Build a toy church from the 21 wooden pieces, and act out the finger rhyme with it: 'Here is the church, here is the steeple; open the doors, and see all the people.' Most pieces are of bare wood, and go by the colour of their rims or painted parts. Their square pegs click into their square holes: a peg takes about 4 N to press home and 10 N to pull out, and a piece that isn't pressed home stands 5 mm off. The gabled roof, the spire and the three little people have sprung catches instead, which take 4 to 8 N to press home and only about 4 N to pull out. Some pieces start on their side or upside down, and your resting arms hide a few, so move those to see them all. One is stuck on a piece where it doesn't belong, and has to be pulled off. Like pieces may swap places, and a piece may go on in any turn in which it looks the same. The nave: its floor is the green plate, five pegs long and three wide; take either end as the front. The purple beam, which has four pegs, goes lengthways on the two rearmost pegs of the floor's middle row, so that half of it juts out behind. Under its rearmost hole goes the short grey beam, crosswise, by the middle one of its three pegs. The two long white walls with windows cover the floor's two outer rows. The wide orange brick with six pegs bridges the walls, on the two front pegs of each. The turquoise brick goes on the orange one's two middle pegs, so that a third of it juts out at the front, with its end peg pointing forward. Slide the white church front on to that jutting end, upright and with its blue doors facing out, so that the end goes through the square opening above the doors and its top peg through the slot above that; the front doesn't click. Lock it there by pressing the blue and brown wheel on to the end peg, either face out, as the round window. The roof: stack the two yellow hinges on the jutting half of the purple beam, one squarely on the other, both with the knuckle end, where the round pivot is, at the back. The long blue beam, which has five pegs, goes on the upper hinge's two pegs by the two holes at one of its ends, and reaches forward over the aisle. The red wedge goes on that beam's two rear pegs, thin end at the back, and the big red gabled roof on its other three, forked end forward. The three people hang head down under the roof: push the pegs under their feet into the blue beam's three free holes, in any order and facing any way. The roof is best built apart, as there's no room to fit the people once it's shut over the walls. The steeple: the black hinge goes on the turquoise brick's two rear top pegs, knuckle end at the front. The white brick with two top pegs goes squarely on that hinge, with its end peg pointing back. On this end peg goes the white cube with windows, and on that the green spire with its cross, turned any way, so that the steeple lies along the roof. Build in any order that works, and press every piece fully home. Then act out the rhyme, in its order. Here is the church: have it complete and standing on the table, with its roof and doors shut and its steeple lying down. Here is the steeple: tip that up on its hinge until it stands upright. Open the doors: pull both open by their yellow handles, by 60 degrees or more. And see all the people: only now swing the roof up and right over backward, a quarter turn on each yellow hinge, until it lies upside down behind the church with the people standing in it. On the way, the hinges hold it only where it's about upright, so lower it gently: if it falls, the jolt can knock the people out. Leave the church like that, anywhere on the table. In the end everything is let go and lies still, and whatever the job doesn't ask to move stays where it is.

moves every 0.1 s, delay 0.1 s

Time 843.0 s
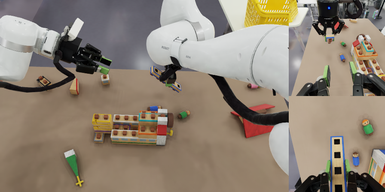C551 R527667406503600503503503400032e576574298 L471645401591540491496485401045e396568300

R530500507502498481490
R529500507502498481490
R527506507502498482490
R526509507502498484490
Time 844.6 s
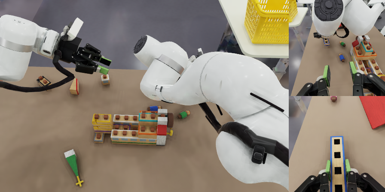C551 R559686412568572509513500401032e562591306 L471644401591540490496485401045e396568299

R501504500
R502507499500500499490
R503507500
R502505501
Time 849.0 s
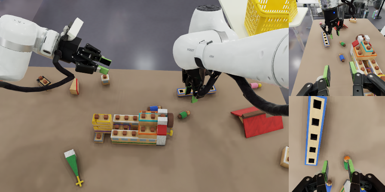C551 R547679395496599485540488409045e584571297 L471644401591540490496485401044e396568299

R498499487495496518500
R498499486495496518500
R497499487496496518500
R498500487497496516500
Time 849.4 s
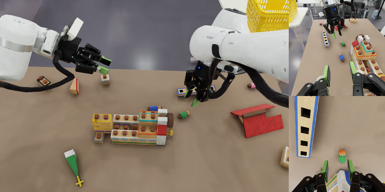C551 R546678390473594478547493412045e590569296 L471644401591540490496485401044e396568299

R498500491498498510500
R497501494498499506500
R495502495499499505500
R496505494499499505500
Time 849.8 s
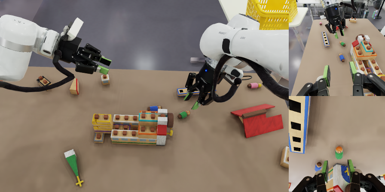C551 R545679387461588475551498414045e593569296 L471644401591540490496485401044e396568299

R499505496500499504500
R497504497
R497504498
R498504498
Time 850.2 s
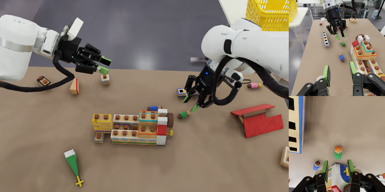C551 R544681386457587474552500414045e593569297 L471644401591540490496485401044e396568299

R499502499
hold
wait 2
R499505499500502500500
R498511497500504500500
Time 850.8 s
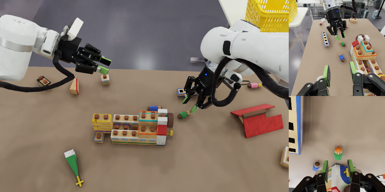C551 R544681385457587474552500414045e593569297 L471644401591540490496485401044e396568299

R496514496500503500500
R495512496
R494508498
R496508499
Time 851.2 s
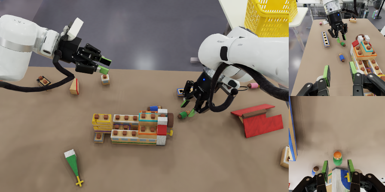C551 R542686384456587475549500413045e593570297 L471644401591540490496485401044e396568299

R497507499
R497506499
R497506498
R496507498
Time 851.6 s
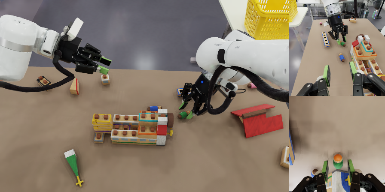C551 R541689383456587475549500413045e592570298 L471644401591540490496485401044e396568299

R497505499
R499502500
hold
hold
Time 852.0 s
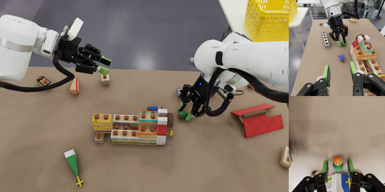C551 R540690383456587475549500413045e592571298 L471644401591540490496485401044e396568299

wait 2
R500500500500501500460
R500500500500501500460
R500500500500500500460
R500500500500500500466
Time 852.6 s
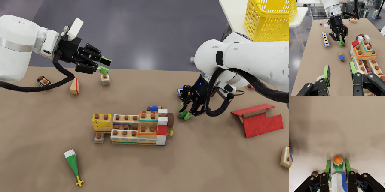C551 R540690383456587476548500412028e592571298 L471644401591540490496485401044e396568299

R500500500500500500476
R500500500499500500478
R500495500500500500478
R500490501500500500478
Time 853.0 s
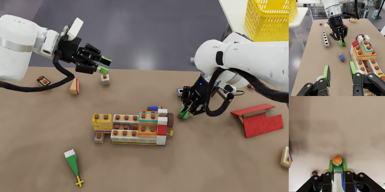C551 R540690383456586476548500412022e592571298 L471644401591540490496485401044e396568299

R500481501501498501490
R500477501502495503490
R501478504505491505490
R500483505507488507490
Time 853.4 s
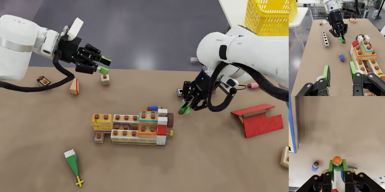C551 R540682384455586476553504415022e593569296 L471644401591540490496485401044e396568299

R499486505508486508490
R499487506509485509490
R500486506509485509490
R500486506509486509490
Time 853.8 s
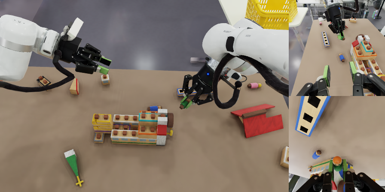C551 R540676386451584477568521429022e594568295 L471644401591540490496485401044e396568299

R499486506509486508490
R498486506510486508490
R499488505510486508490
R499490505510486509490
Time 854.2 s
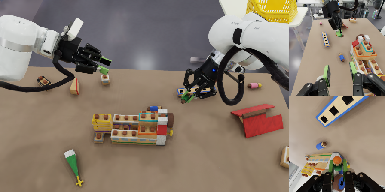C551 R540671389446582479577538449022e596568295 L471644401591540490496485401044e396568299

R500494506510486509490
R499497507510486509490
R499500507511486508490
R498500507511486508490
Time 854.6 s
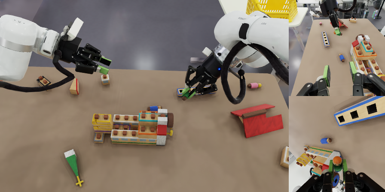C551 R540668391442579479580552470022e598568295 L471644401591540490496485401044e396568299

R498499507511487508490
R499500507511487508490
R500500506512487509490
R499499507512487509490
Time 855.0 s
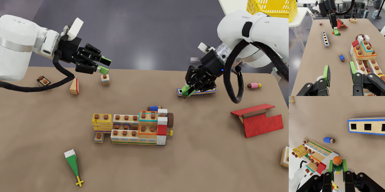C551 R540668393438576480578563496022e600570298 L471644401591540490496485401044e396568299

R499500507512488508490
R499500507512488508490
R499500507513488508490
R499499507513488508490
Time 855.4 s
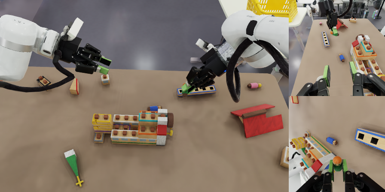C551 R540668396433572482569569522022e602571299 L471644401591540490496485401044e396568299

R498500507513488508490
R498500507513488508490
R499500507513488508490
R500499507513489508490
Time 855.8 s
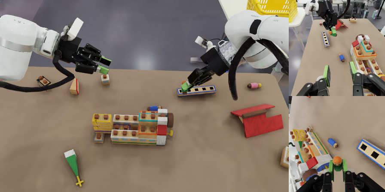C551 R540668398428568483553568551022e604573301 L471644401591540490496485401044e396568299

R499499507513489508490
R499499507514489507490
R499500507514489507490
R499500507514489508490
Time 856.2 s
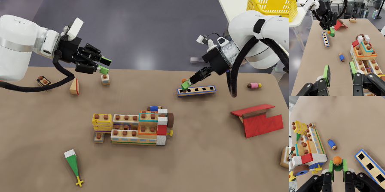C551 R540668401425564484536560571022e607576304 L471644401591540490496485401044e396568299

R499501507514490508490
R499502507514490508490
R499502507515490507490
R499503508515490507490
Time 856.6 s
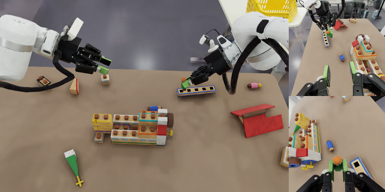C551 R540669403421560486518545587022e609578306 L471644401591540490496485401044e396568299

R499504508515490507490
R499503507515491508490
R499502507515491508490
R500502507516491507490
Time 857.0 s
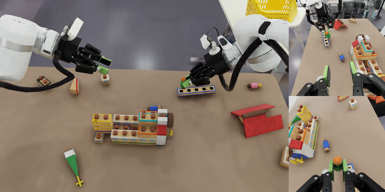C551 R539670406418556486503528596022e612581308 L471644401591540490496485401044e396568299

R499505507515492506490
R499507507514493506490
R499509504509495504490
R500508503504498503490
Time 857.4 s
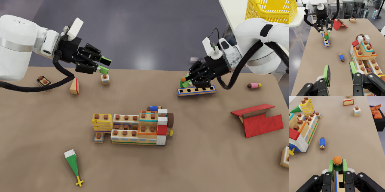C551 R539673408415551488489505599022e615585310 L471644401591540490496485401044e396568299

R500507502
R499507502502499501490
R499504502
R500505502
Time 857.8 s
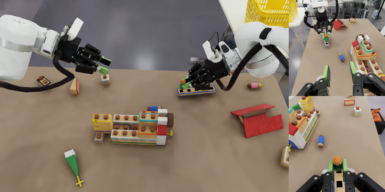C551 R539676408414550488487501599022e616587312 L471644401591540490496485401044e396568299

R500505501
R500507501
R500504501
hold
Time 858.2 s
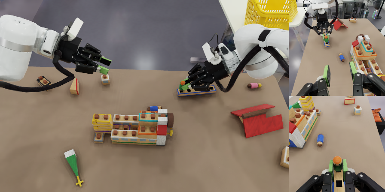C551 R539678409414550488487501599022e616589312 L471644401591540490496485401044e396568299

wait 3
R500501500
R500503500
R500504500
R500505501
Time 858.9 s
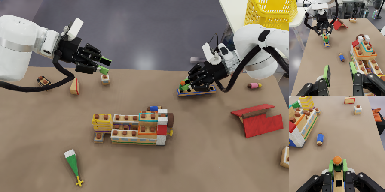C551 R540678409414550488487501599022e616589313 L471644401591540490496485401044e396568299

R500505501
R499505501
R499506501
R500506501
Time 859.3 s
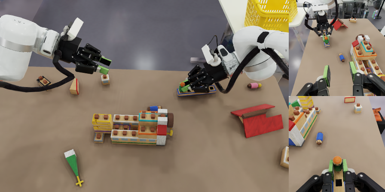C551 R539680409414550488487501599022e616590313 L471644401591540490496485401044e396568299

R500505501
R500503500
R501502501
hold
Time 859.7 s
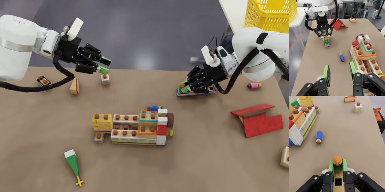C551 R539681409414550488487501599022e616591314 L471644401591540490496485401044e396568299

hold
R500505500
R500508500
R500509500
R500508500
R500511500
R500512500
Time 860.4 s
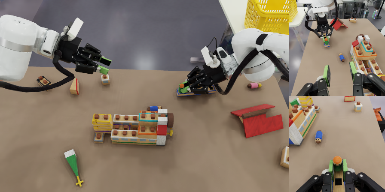C551 R539682409414549488487501599022e616591314 L471644401591540490496485401044e396568299

R500513500
R500513500
R500513500
R500513500
R500513500
R500513500
R500513500
R500513500
R500513500
R500513500
R500513500
R500513500
R500513500
R500513500
R500513500
R500513500
R500507500
R500501500
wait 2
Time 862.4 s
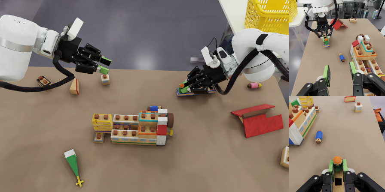C551 R539682409414549488486501599022e616592314 L471644401591540490496485401044e396568299

hold
hold
hold
R500500500500500500514
R500500500500500500507
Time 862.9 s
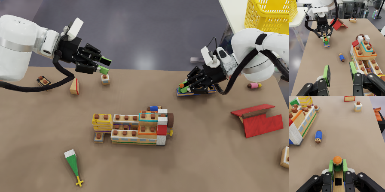C551 R539682409414550488487501599022e616591314 L471644401591540490496485401044e396568299

R500500500500500500507
R499498501
R502495502
R505495502
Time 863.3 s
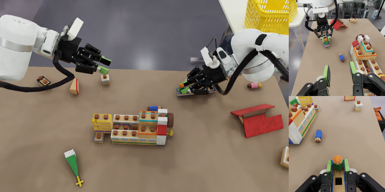C551 R539682409414550488487500599028e616591314 L471644401591540490496485401044e396568299

R511491501
R515487501
R508476496500499498500
R499471490500499496500
